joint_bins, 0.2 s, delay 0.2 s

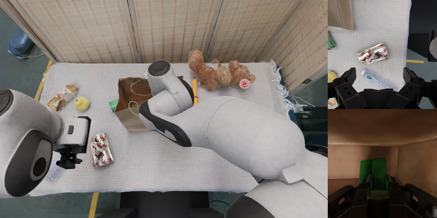R joints 8 20 16 -119 -13 133 -15, 527 -31 129, -3 -9 -100, 6 -99 9, 25. L joints 1 -41 0 -153 0 113 46, 332 258 315, 0 0 -100, -100 -1 0, 85. Camera 215 -15 892, 39 0 -92, -1 -100 0

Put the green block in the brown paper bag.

128 128 128 128 128 128 127 1 128 128 128 128 128 128 128 255
